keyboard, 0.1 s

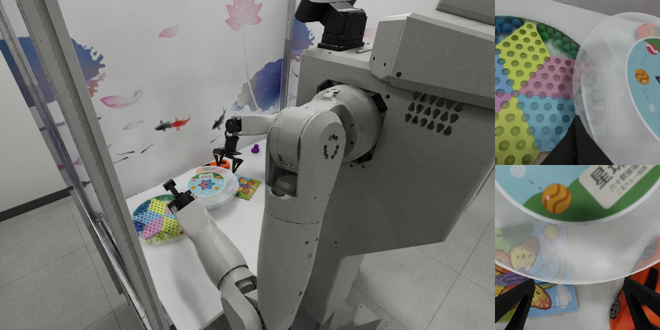R -104 751 1071, -21 93 -32, -82 1 57, 89. L -268 757 820, -27 66 70, 77 -29 57, 0. Camera 830, 0 56 83, 100 0 0

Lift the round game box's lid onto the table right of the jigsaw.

R> d18 f1 w13 e1 L> d16 w14 e1 l1
